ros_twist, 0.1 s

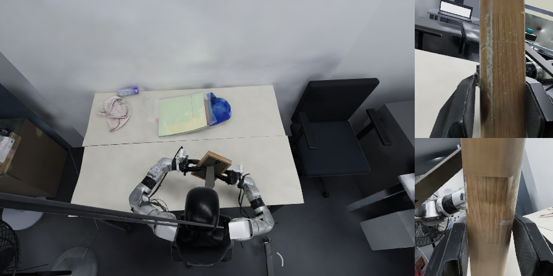R 260 -59 180, 19 89 40, 95 -7 -30, 28. L 278 17 221, -3 -100 7, -95 6 31, 28. Camera -120 -19 1192, 49 1 -87, 2 -100 0

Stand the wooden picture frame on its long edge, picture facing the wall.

right_twist: {linear: {x: -0.009, y: 0.001, z: 0.005}, angular: {x: 0.02, y: -0.03, z: 0.05}}
right_gripper: {position: 0.000}
left_twist: {linear: {x: 0.000, y: 0.000, z: 0.000}, angular: {x: 0.03, y: -0.01, z: 0.02}}
left_gripper: {position: 0.000}
